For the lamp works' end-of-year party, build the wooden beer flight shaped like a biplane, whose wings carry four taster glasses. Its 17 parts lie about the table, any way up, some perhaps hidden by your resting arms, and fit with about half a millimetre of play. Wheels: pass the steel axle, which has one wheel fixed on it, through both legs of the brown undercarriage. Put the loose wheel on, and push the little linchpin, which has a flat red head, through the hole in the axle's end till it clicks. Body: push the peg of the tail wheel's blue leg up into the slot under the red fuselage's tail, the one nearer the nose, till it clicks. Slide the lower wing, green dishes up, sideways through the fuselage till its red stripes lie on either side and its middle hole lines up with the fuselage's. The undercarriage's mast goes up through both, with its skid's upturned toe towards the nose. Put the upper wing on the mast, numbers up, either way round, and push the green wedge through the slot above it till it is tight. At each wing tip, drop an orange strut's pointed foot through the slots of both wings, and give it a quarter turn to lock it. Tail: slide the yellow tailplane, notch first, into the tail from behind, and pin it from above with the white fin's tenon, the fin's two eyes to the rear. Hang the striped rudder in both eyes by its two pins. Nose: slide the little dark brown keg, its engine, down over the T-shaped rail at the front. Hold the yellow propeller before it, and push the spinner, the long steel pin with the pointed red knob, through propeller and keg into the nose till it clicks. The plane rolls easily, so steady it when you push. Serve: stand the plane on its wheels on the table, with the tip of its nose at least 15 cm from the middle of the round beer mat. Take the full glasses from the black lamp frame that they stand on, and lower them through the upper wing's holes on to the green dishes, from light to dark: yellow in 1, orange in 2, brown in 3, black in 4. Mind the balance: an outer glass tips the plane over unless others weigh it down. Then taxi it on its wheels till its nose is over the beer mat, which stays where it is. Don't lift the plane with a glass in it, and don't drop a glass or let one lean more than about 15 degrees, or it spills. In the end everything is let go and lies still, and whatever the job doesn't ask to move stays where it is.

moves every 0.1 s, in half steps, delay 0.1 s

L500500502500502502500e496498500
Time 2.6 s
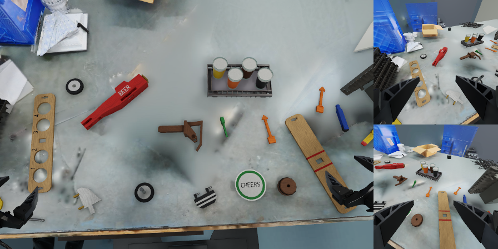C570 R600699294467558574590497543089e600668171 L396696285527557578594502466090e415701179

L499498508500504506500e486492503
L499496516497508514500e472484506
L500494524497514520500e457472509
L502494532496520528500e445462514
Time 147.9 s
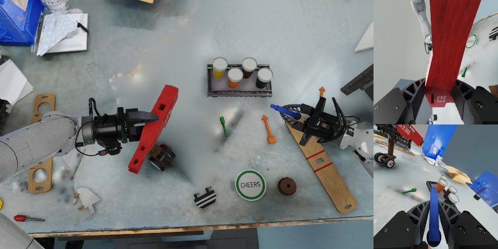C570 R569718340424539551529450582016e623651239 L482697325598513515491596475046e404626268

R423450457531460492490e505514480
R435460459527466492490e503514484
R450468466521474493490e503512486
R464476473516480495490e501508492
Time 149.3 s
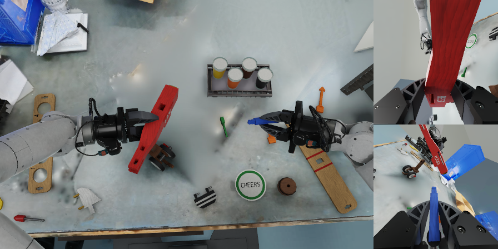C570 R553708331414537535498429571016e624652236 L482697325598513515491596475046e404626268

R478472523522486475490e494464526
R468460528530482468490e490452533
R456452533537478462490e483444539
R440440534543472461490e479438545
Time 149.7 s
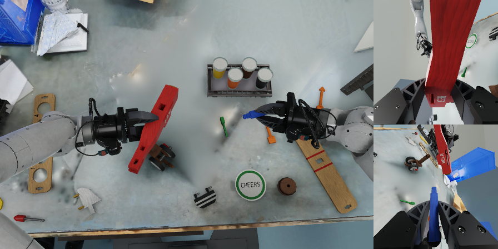C570 R548701337420549534473420553016e621644242 L482697325598513515491596475046e404626268

R424436531549466461490e471434548
R406434522553460462490e464432550
R389432510555454462490e457430549
R372432495557450464490e449432549
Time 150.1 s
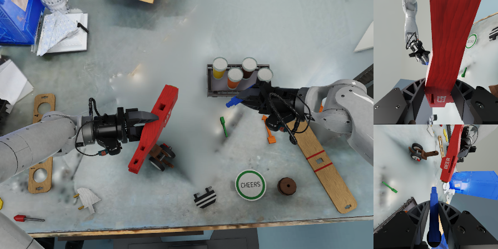C570 R530688342426558534441420509016e614631251 L482697325598513515491596475046e404626268

R359438476556444466490e445434546
R353450456554440470490e439440546
R352460440550438475490e435444542
R359474422544438477490e435450538
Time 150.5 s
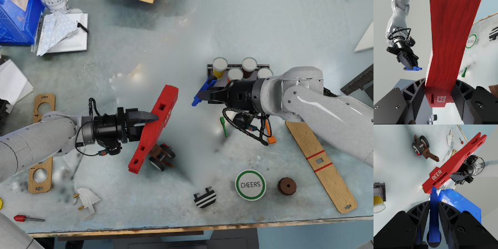C570 R501677335427562528433442453016e603619260 L482697325598513515491596475046e404626268

R372484413539440481490e436458532
R386494408535442484490e440464526
R408504411527450486490e446472522
R427508421521458487490e457478517
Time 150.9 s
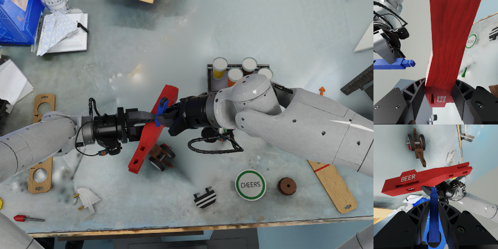C570 R478675318426566515454466418016e592611266 L482697325598513515491596475046e404626268

R448506438515468493490e467486512
R471504462508482497490e481492507
R489504483502492498490e492496501
R498502494
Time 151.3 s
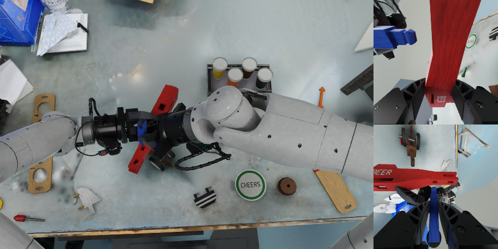C570 R471676309427568508466474409016e587609268 L482697325598513515491596475046e404626268

hold
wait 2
R500504502
R500506502
R500506500
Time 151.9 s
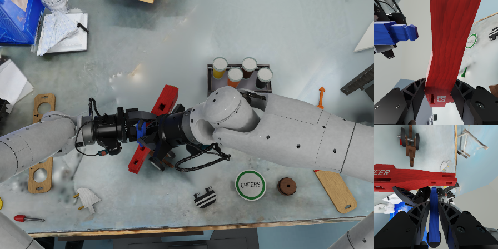C570 R471676309427567508467474409016e586609268 L482697325598513515491596475046e404626268

R500508498
R500510498
R500510498
R500510498498500500490
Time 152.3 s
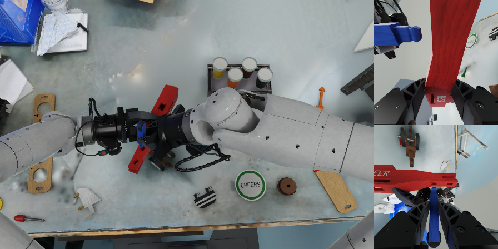C570 R471677309426567508467474409016e586609268 L482697325598513515491596475046e404626268

R500510498
R500510498
R500506498
R500506498
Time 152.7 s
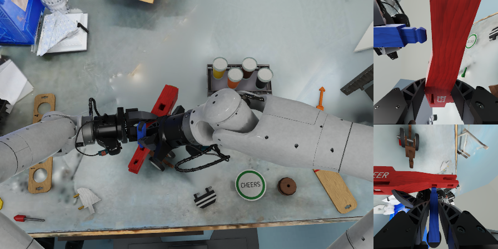C570 R471678309426567507467473410016e586609269 L482697325598513515491596475046e404626268

R500504498
R500504498
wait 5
R500502498
hold
R500504498
R500504500498500500490
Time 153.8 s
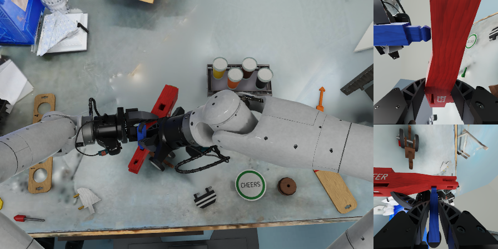C570 R471679308426567507467473410016e586610269 L482697325598513515491596475046e404626268

R500506498
R498504500
R498504500
R500506498
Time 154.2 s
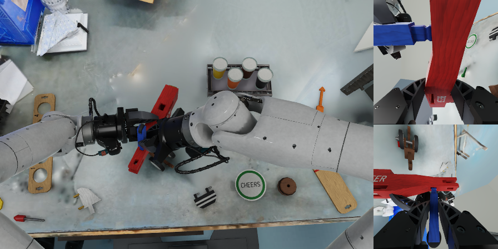C570 R471680308427568506467473410016e586610269 L482697325598513515491596475046e404626268

R500506498
R500506498
R500506498
R500504498
